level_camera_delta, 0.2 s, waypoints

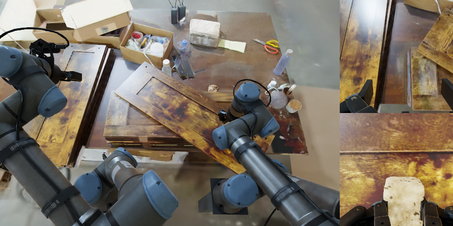R 268 928 400, 0 100 0, 81 0 -59, 37. L -404 649 485, 0 88 48, 100 1 0, 88. Camera 1174, -1 89 46, 100 2 0

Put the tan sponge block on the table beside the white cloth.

R511467536500500500463
